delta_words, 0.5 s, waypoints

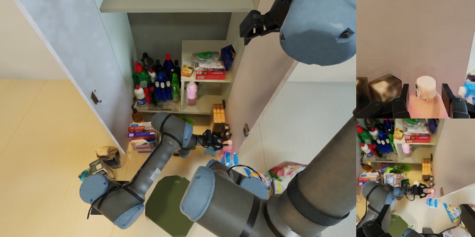R 205 305 414, -1 88 47, 100 1 0, 88. L 299 1203 566, 98 20 4, 4 0 -100, 44. Camera 1474, -2 85 53, 100 2 0

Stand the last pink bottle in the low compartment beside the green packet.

L right 29 down 9 near 1 close 40
